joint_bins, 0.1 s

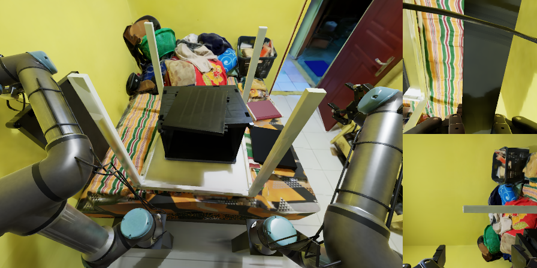R joints -122 -76 -84 -200 220 -269, 410 -474 627, 95 31 1, 1 0 -100, 88. L joints 130 -78 58 -89 -108 33, 452 755 511, 44 -4 -90, -6 100 -7, 32. Camera -117 41 974, 64 1 -77, 5 -100 2

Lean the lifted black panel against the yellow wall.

128 128 128 128 128 128 254 129 128 129 127 127 129 1
